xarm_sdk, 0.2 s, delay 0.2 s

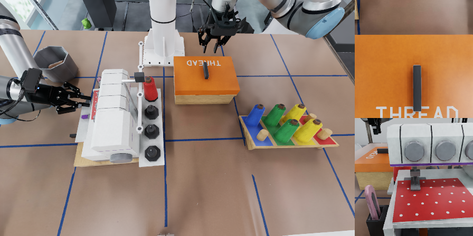R 466 -320 167, -2 89 -45, 100 2 -1, 30. L 263 204 246, 0 0 -100, -1 -100 0, 45. Camera 801 6 705, -41 7 -91, 6 100 5
right.set_servo_cartesian([466.1, -320.2, 167.0, -179.1, -63.1, 90.5])
right.set_gripper_position(296)
left.set_servo_cartesian([263.2, 204.3, 245.7, 179.9, -0.2, -0.8])
left.set_gripper_position(436)

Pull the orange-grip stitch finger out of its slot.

right.set_servo_cartesian([469.6, -294.0, 153.3, -180.1, -62.5, 91.9])
right.set_gripper_position(292)
left.set_servo_cartesian([263.2, 204.4, 245.5, 179.9, -0.2, -0.9])
left.set_gripper_position(438)
